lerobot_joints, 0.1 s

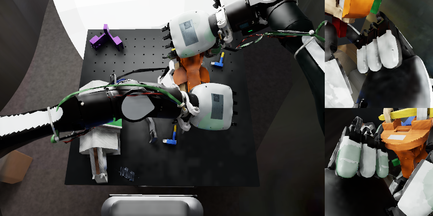R joints -7 -95 122 -113 78 -4, 545 -48 122, -13 2 -99, 9 -100 -3, 69, tips 38 117 70, 42 26 81, 23 76 1, 39 72 -12, 53 71 -25. L joints 10 -79 57 146 -22 -53, 367 -66 102, -25 1 -97, 9 -100 -3, 10, tips 34 -91 73, 36 -58 79, 15 -76 10, 30 -76 -4, 44 -76 -15. Camera 144 0 700, 39 3 -92, 2 -100 -3
{"right_j1.pos": -7.0, "right_j2.pos": -95.4, "right_j3.pos": 122.4, "right_j4.pos": -113.3, "right_j5.pos": 78.0, "right_j6.pos": -4.1, "right_grip.pos": 72, "right_thumb_x.pos": 38.1, "right_thumb_y.pos": 117.4, "right_thumb_z.pos": 70.2, "right_index_x.pos": 41.8, "right_index_y.pos": 25.5, "right_index_z.pos": 81.4, "right_middle_x.pos": 23.1, "right_middle_y.pos": 75.8, "right_middle_z.pos": 0.5, "right_ring_x.pos": 38.8, "right_ring_y.pos": 72.3, "right_ring_z.pos": -11.8, "right_little_x.pos": 53.2, "right_little_y.pos": 71.1, "right_little_z.pos": -24.9, "left_j1.pos": 10.5, "left_j2.pos": -79.1, "left_j3.pos": 57.0, "left_j4.pos": 146.1, "left_j5.pos": -21.9, "left_j6.pos": -53.1, "left_grip.pos": 11, "left_thumb_x.pos": 33.6, "left_thumb_y.pos": -90.6, "left_thumb_z.pos": 73.4, "left_index_x.pos": 35.8, "left_index_y.pos": -58.1, "left_index_z.pos": 79.2, "left_middle_x.pos": 14.8, "left_middle_y.pos": -76.4, "left_middle_z.pos": 9.9, "left_ring_x.pos": 30.5, "left_ring_y.pos": -76.3, "left_ring_z.pos": -3.8, "left_little_x.pos": 43.9, "left_little_y.pos": -76.4, "left_little_z.pos": -14.8}

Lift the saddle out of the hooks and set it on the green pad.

{"right_j1.pos": -4.4, "right_j2.pos": -94.4, "right_j3.pos": 121.3, "right_j4.pos": -114.1, "right_j5.pos": 78.2, "right_j6.pos": -2.7, "right_grip.pos": 56, "right_thumb_x.pos": 38.1, "right_thumb_y.pos": 117.5, "right_thumb_z.pos": 70.2, "right_index_x.pos": 41.6, "right_index_y.pos": 24.7, "right_index_z.pos": 81.5, "right_middle_x.pos": 23.1, "right_middle_y.pos": 75.8, "right_middle_z.pos": 0.5, "right_ring_x.pos": 38.8, "right_ring_y.pos": 72.3, "right_ring_z.pos": -11.8, "right_little_x.pos": 53.2, "right_little_y.pos": 71.1, "right_little_z.pos": -24.9, "left_j1.pos": 7.7, "left_j2.pos": -78.1, "left_j3.pos": 56.2, "left_j4.pos": 146.8, "left_j5.pos": -23.2, "left_j6.pos": -54.4, "left_grip.pos": 0, "left_thumb_x.pos": 33.6, "left_thumb_y.pos": -90.6, "left_thumb_z.pos": 73.4, "left_index_x.pos": 35.8, "left_index_y.pos": -58.0, "left_index_z.pos": 79.2, "left_middle_x.pos": 14.8, "left_middle_y.pos": -76.4, "left_middle_z.pos": 9.9, "left_ring_x.pos": 30.5, "left_ring_y.pos": -76.3, "left_ring_z.pos": -3.8, "left_little_x.pos": 43.9, "left_little_y.pos": -76.4, "left_little_z.pos": -14.8}
